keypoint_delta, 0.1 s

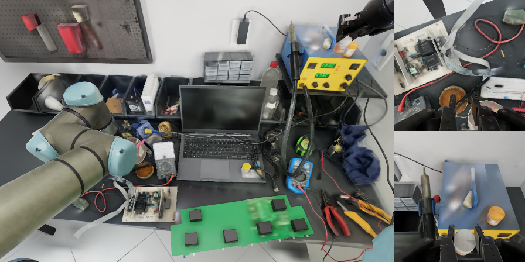R 414 285 564, 5 77 64, 100 1 -9, 30. L -281 612 366, 1 100 0, -92 0 40, 23. Camera 760, -3 78 63, 100 3 0

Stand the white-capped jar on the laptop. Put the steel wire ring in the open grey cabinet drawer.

R459538461529499499470498504 L529448528521500491479500509
